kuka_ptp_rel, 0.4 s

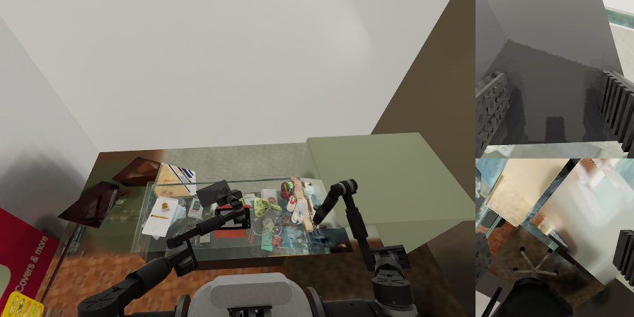R joints -64 59 82 -103 38 123 -25, 482 -429 95, 0 0 -100, 67 -74 0, 80. L joints -127 -109 160 -42 18 74 -95, 710 90 19, 66 26 -71, 37 -93 0, 56. Camera -43 21 1268, 64 -2 -77, -5 -100 -2

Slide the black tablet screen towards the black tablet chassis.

R: PTP_REL {A1 0.57, A2 -0.95, A3 -1.37, A4 0.25, A5 1.37, A6 -0.75, A7 1.23}
L: PTP_REL {A1 5.66, A2 5.20, A3 -4.21, A4 -13.57, A5 4.51, A6 -1.28, A7 11.63}
L: GRIP(57.6)
